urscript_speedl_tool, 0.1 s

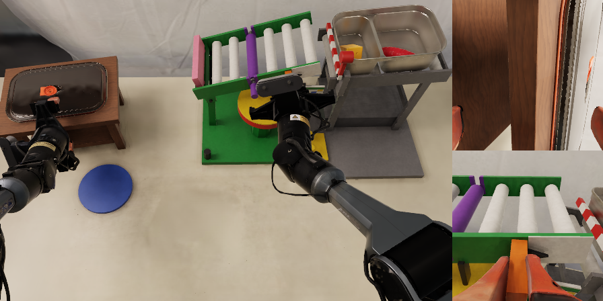R 131 607 519, 7 26 96, 95 -31 1, 15. L -378 712 495, -15 48 87, -7 -88 47, 102. Camera 849, 0 86 51, 100 0 0

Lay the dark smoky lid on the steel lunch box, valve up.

speedl(in_tool([-0.083, 0.015, 0.026, 0.13, 0.01, 0.46]), a=5) # right
rq_move(255) # right
speedl(in_tool([0.004, 0.006, 0.113, -0.04, -0.04, 0.00]), a=5) # left
rq_move(0) # left
